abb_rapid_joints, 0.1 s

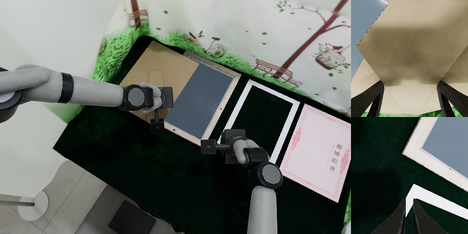R joints -25 47 -29 -92 -28 -19 -67, 496 -195 56, 11 34 -93, 82 49 28, 9. L joints -76 13 -101 -68 -22 10 -51, 523 78 72, 33 22 -92, -57 82 0, 63. Camera 237 -164 871, 31 18 -94, 50 -86 0
T_ROB_R: MoveAbsJ [-25.0,47.5,-29.2,-92.0,-28.3,-19.0,-66.9], vmax, fine, tool0;
T_ROB_R: g_MoveTo 8.8;
T_ROB_L: MoveAbsJ [-75.7,12.8,-100.5,-68.1,-21.9,9.9,-51.4], vmax, fine, tool0;
T_ROB_L: g_MoveTo 63.3;

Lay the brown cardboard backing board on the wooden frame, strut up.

T_ROB_R: MoveAbsJ [-26.1,47.5,-27.1,-87.8,-32.0,-28.4,-64.5], vmax, fine, tool0;
T_ROB_R: g_MoveTo 8.0;
T_ROB_L: MoveAbsJ [-73.2,6.8,-98.0,-62.7,-22.4,10.7,-54.4], vmax, fine, tool0;
T_ROB_L: g_MoveTo 23.0;
